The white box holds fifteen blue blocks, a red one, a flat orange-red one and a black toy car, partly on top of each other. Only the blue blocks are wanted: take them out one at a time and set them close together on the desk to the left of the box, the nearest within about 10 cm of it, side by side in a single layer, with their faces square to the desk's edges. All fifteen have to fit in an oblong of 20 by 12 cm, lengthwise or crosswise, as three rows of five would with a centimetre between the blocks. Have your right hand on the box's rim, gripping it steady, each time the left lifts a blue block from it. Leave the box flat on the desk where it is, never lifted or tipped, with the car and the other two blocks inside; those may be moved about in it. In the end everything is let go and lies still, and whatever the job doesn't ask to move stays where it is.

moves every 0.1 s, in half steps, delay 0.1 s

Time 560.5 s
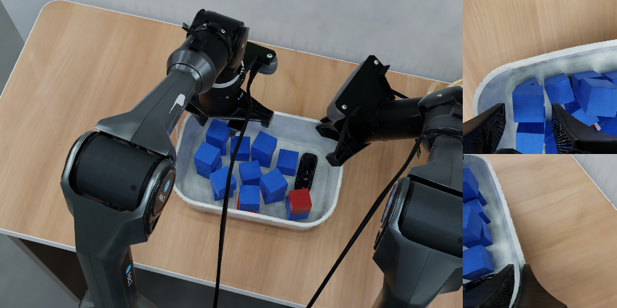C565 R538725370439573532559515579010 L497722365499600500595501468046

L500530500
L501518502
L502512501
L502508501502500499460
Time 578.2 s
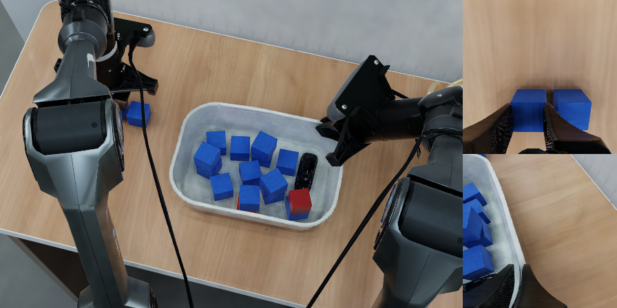C565 R538725370439573532559515579010 L453733383500600498599500483029

L503514495
L502514493498500499514
L502510493498500499506
L502508493
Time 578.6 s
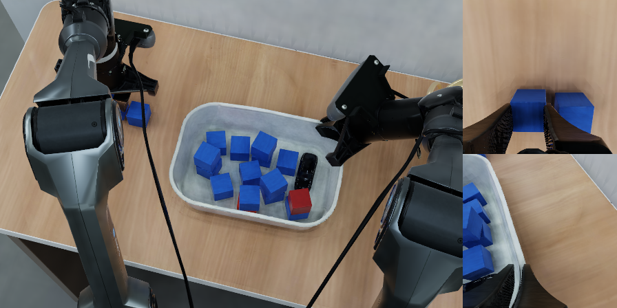C565 R538725370439573532559515579010 L453734383500600499599500483034

L502506493
L502506493
L502506493
L500506494
L500486494500500500500
L501464496
L506442492504500501500
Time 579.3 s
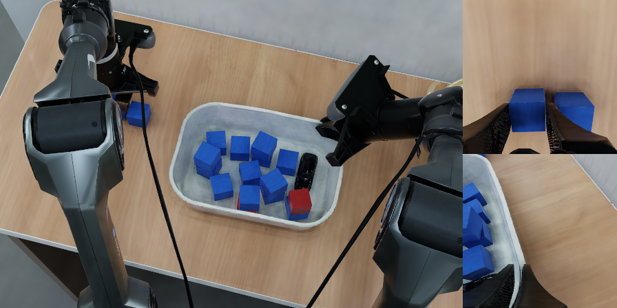C565 R538725370439573532559515579010 L453734383500600499598500483035

L512422491509500502500
L533426475508504500511
L555438463506510500511
L552460462502508499506
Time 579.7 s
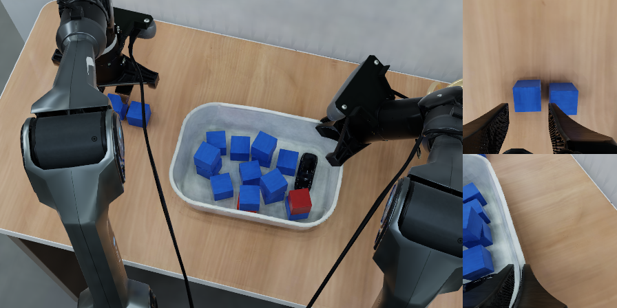C565 R538725370439573532559515579010 L455724382499600504598502481042

L560476453498510499500
L565486448496510499500
L572488442496510499500
L576490441496512499500
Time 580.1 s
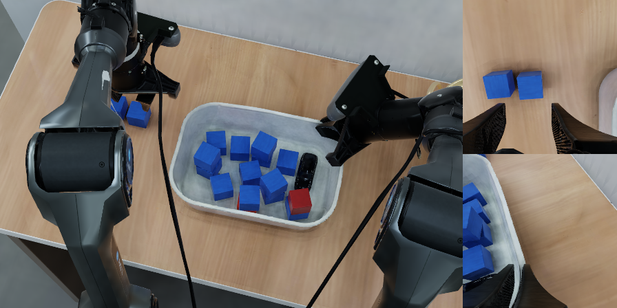C565 R538725370439573532559515579010 L464721376499600504596502474045

L576492441496512499500
L574494444496512499500
L572494444496510499500
L568494445496510501500
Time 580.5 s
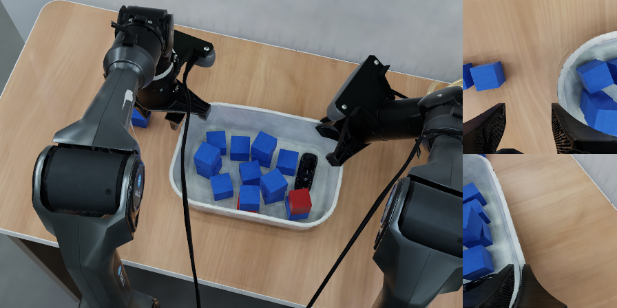C565 R538725370439573532559515579010 L476720367499600502594501466045

L562494451498508501500
L551494456498506501500
L529496470
L523496476
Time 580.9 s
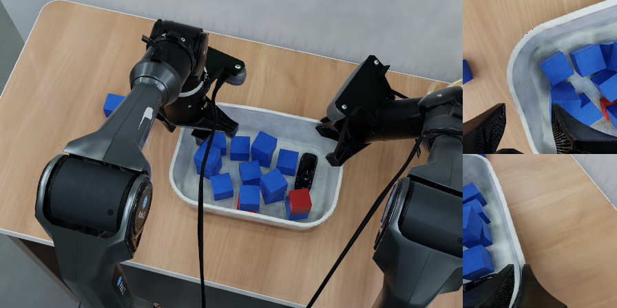C565 R538725370439573532559515579010 L486720361499600501592501460045

L521496478498500499500
L523494476
L521494478
L519494479
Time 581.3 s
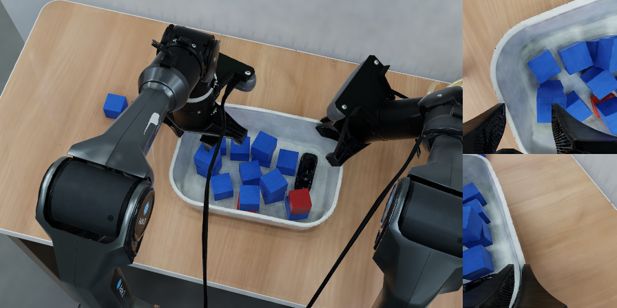C565 R538725370439573532559515579010 L489720359499600501591501459045

L519496479496498501500
L519496477
L517496477
L511496481
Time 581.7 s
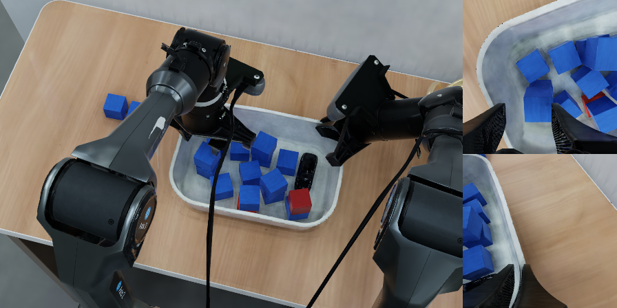C565 R538725370439573532559515579010 L492720357499600501591501459045

L506496484
L503494487
L501494487
L501494487
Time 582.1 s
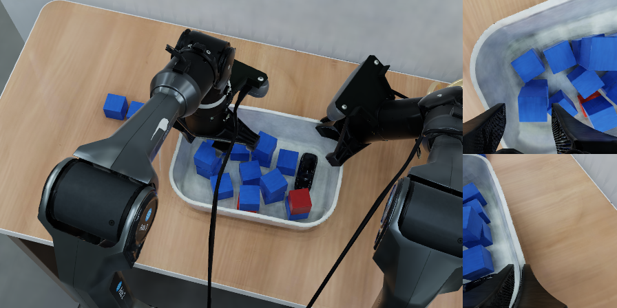C565 R538725370439573532559515579010 L493720357499600500591501459045

L501494487
L501494487
L501496487
L502496491
L500498494
L501498496
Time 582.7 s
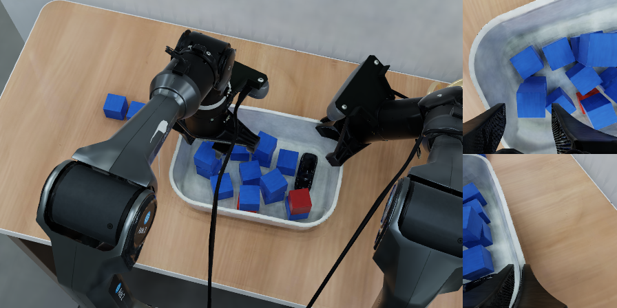C565 R538725370439573532559515579010 L493719356498600500591501459045

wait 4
L502512499
L502526501
L503536503
L505544505
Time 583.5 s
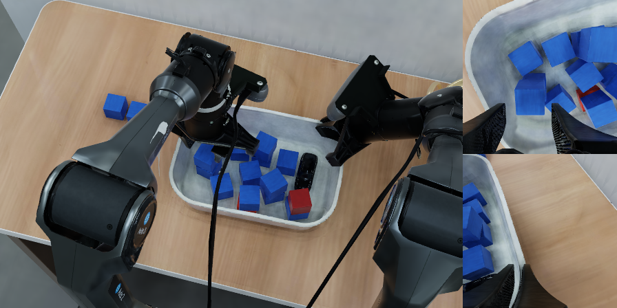C565 R538725370439573532559515579010 L492720354498600499591501459045

L506540507
L504534507
L504522507
L504516507
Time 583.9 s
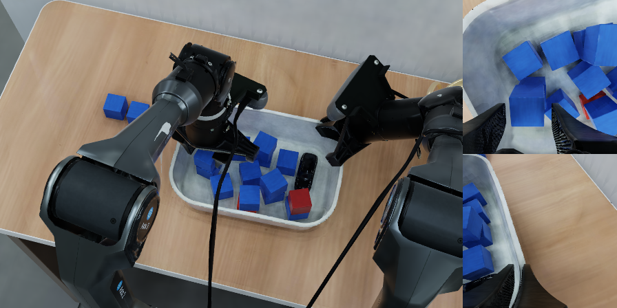C565 R538725370439573532559515579010 L493725354498600499591501459045

L503512505500500500460
L503512505500500500460
L502510506500500500469
L503510505500500500472
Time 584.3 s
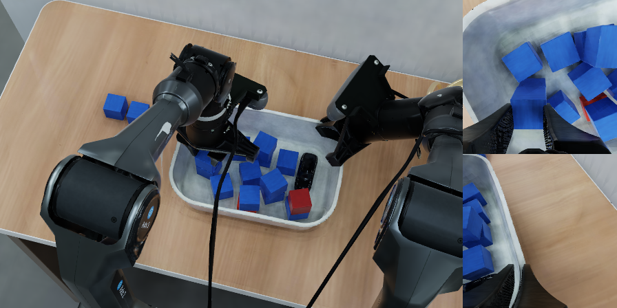C565 R538725370439573532559515579010 L493725354498600499591501459029

L503512503500500500472
L503512503500500500472
L502484506503500497490
L500458508509498496490
L486438524511494495490
L473426540515490494490
L457444557514486496490
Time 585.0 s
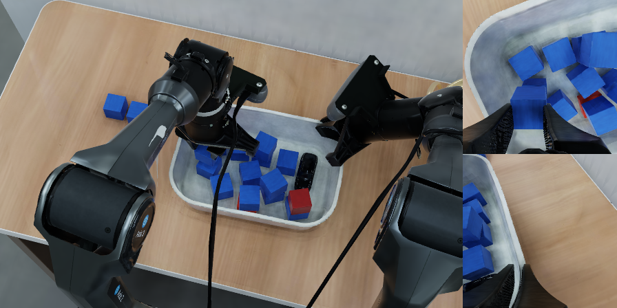C565 R538725370439573532559515579010 L492720356500600503592501461029

L447462565510486497490
L443476568508486498490
L442500571502486499490
L441520569498486501490
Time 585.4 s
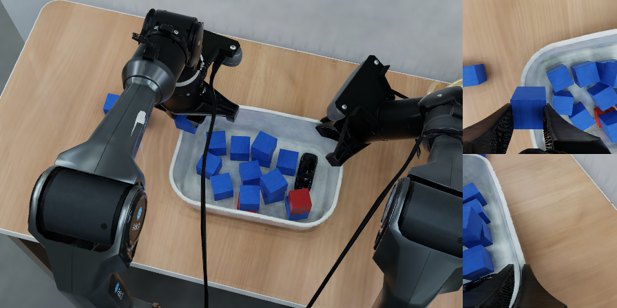C565 R538725370439573532559515579010 L484713366501600510596502470029

L450526561496488501490
L461544547494490502490
L469556539492490502490
L476560533492492500490
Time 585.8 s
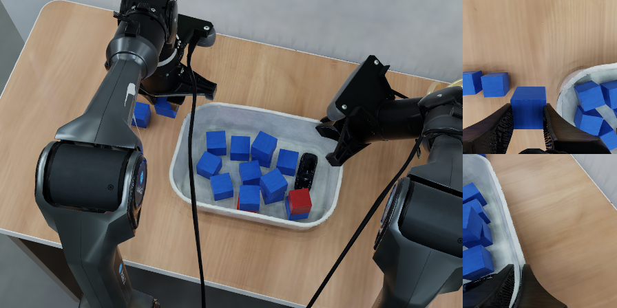C565 R538725370439573532559515579010 L476717374500600506598502478029

L483548529496494501490
L488540526500496500490
L493534520500498500490
L494534516
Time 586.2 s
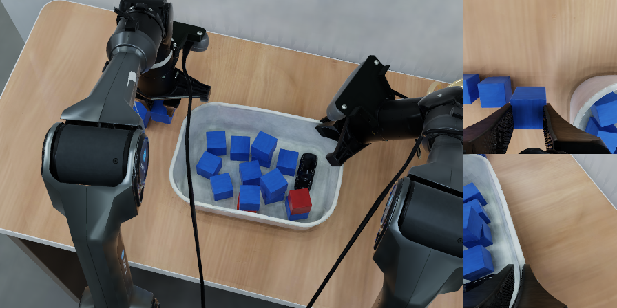C565 R538725370439573532559515579010 L474725376499600501598501481029

L495532514498498501490
L495530512
L494528510
L494526510498498501490
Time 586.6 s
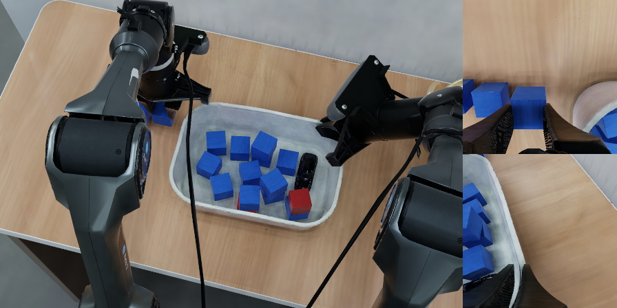C565 R538725370439573532559515579010 L474729377499600500598501481029

L494528508
L496526507
L496520507
L496514507
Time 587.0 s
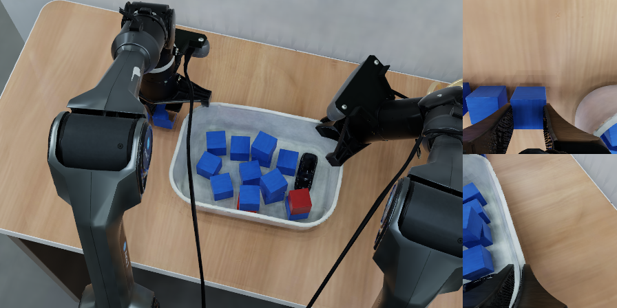C565 R538725370439573532559515579010 L474731377499600498598501481029

L494512508
L493512506
L495512505
L495512505
L496510507
L494510508
L494510508
L496510507
L496510507
L496510507
L494510508
L494510508
L495508505
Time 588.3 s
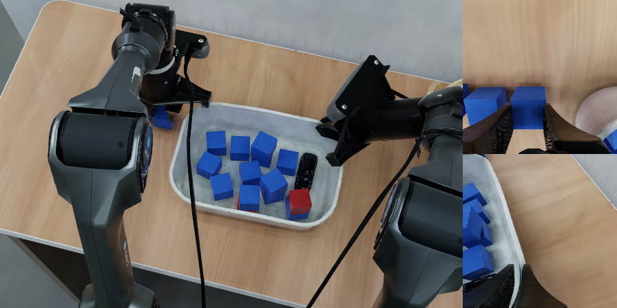C565 R538725370439573532559515579010 L474732377499600498598501482029

L497506505
L497506505
L497506505
L497506505
L497504505
L497502503
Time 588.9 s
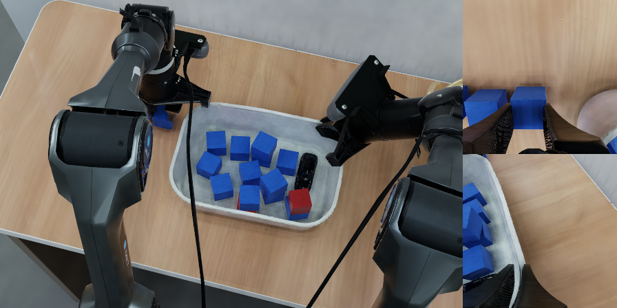C565 R538725370439573532559515579010 L474733378499600499598501482029

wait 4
L493504498
L486508495
L488510495
L495510495
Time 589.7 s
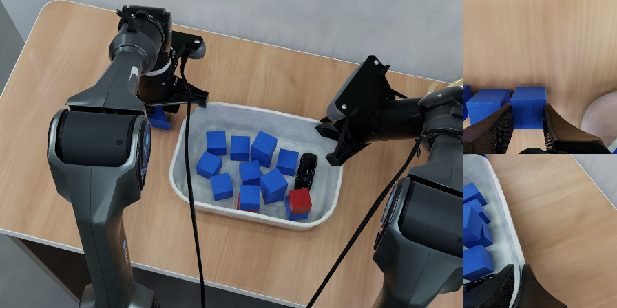C565 R538725370439573532559515579010 L472734378499600499599501483029

L499506496500502500514
L499506496500502500506
L499506498
L499504496
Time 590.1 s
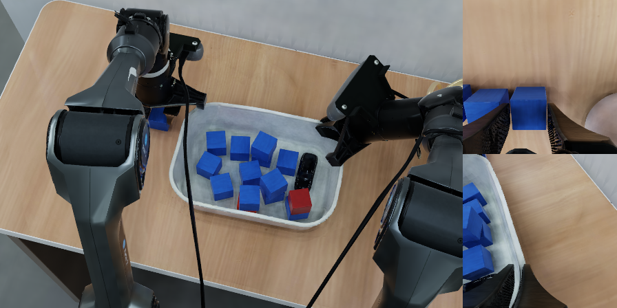C565 R538725370439573532559515579010 L472734377499600499599501484036

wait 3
L499480498
L499458498
L507432496502502499500
L513412495506504498500
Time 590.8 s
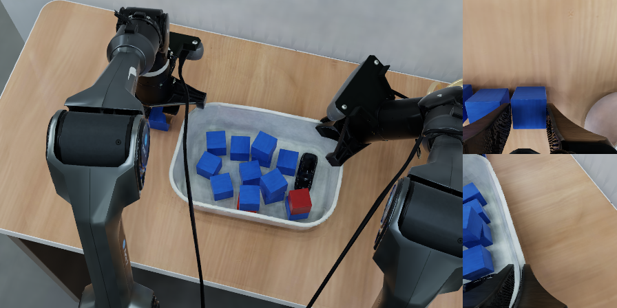C565 R538725370439573532559515579010 L472733377499600499599501483035

L535416485510508497511
L558428477512512497511
L558448477510512497506
L567466470503512497500
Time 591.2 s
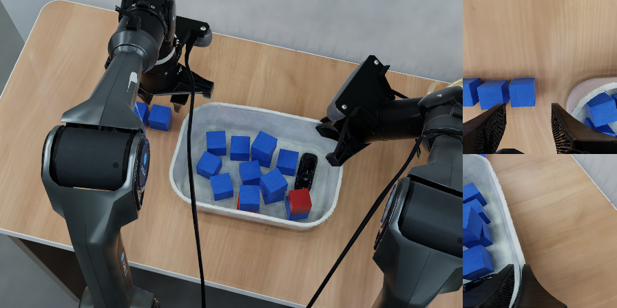C565 R538725370439573532559515579010 L477721377500600505598502479045

L573478464501512498500
L582482458499514498500
L586486457499514496500
L586488459499514496500
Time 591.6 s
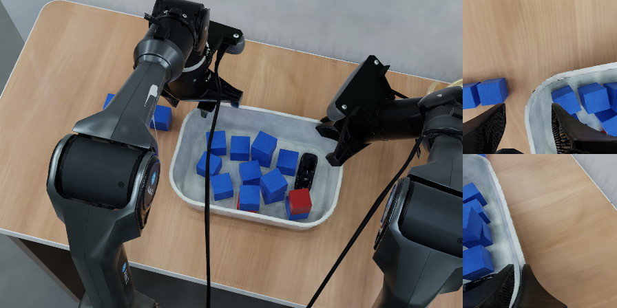C565 R538725370439573532559515579010 L488718372501600507596502470045

L586490457498512499500
L584492458498512499500
L577494462498510499500
L564494467499508498500
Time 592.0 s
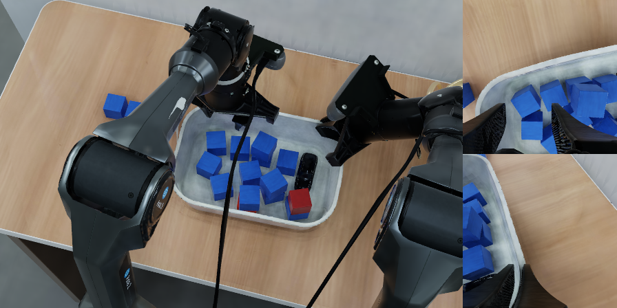C565 R538725370439573532559515579010 L502718367501600507593501462045

L553494474499506498500
L539494482
L533498483498502499500
L529498486
